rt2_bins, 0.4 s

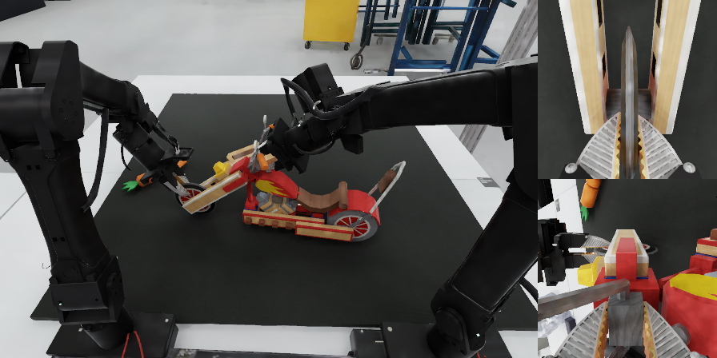R 290 41 193, 20 75 -63, -8 -63 -77, 20. L 313 232 89, -7 -53 -85, -99 11 1, 8. Camera -195 -3 566, 75 4 -66, 4 -100 -1

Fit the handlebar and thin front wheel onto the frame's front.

0 122 137 119 130 132 135 255 128 128 128 128 128 128 255
